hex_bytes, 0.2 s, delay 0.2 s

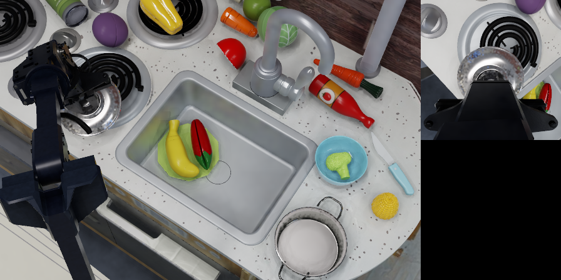R -182 822 464, 10 97 21, 94 -16 31, 19. Camera 953, 0 90 44, 100 0 0

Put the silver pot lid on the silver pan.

7D683280A7F87EE81DFFF
